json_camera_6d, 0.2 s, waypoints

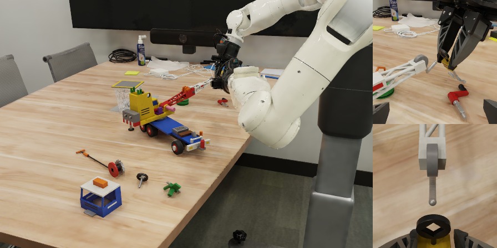R 141 -180 1528, -33 94 0, -73 -26 64, 21. L 143 -150 1360, -14 -12 98, 99 -6 13, 70. Camera 529, -1 -93 -38
{"right": {"position": [0.141, -0.180, 1.528], "rotation": [-0.601, -0.211, -0.771, -0.726, -0.259, 0.637], "gripper": 0.021}, "left": {"position": [0.143, -0.150, 1.360], "rotation": [-0.045, -0.990, -0.132, 0.989, -0.063, 0.135], "gripper": 0.070}}

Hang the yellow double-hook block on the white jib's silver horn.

{"right": {"position": [0.139, -0.179, 1.526], "rotation": [-0.601, -0.213, -0.770, -0.725, -0.260, 0.637], "gripper": 0.009}, "left": {"position": [0.144, -0.151, 1.360], "rotation": [-0.046, -0.990, -0.132, 0.989, -0.064, 0.136], "gripper": 0.070}}
